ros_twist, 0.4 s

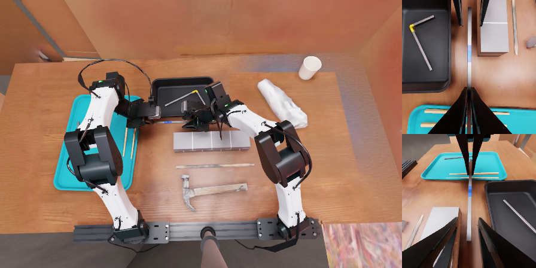R 391 92 85, -1 83 -56, 100 -2 -4, 34. L 394 225 95, -2 -48 -88, -100 1 2, 7. Camera 30 30 913, 35 0 -94, -3 -100 -1

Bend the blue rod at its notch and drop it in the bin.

right_twist: {linear: {x: 0.000, y: 0.000, z: -0.002}, angular: {x: 0.00, y: 0.00, z: 0.00}}
right_gripper: {position: 0.035}
left_twist: {linear: {x: 0.000, y: 0.000, z: 0.000}, angular: {x: 0.00, y: 0.00, z: 0.00}}
left_gripper: {position: 0.000}
